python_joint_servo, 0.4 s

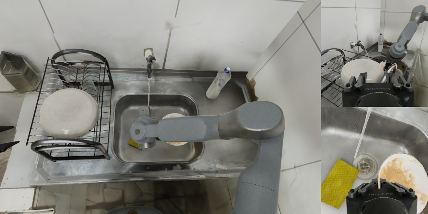R joints 30 71 -93 101 153 -8 76, 492 -129 -21, 37 -32 -87, 4 -93 36, 6. L joints -11 28 44 -110 -76 13 68, 345 317 321, 45 -81 -37, -87 -48 1, 46. Camera 147 -1 864, 46 -14 -88, -6 -99 12
right.servo_j([0.529, 1.238, -1.624, 1.770, 2.677, -0.132, 1.326])
right.gripper.move(0.006)
left.servo_j([-0.197, 0.482, 0.776, -1.923, -1.324, 0.231, 1.191])
left.gripper.move(0.046)

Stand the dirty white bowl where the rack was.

right.servo_j([0.614, 1.211, -1.578, 1.814, 2.741, -0.171, 1.370])
right.gripper.move(0.000)
left.gripper.move(0.048)
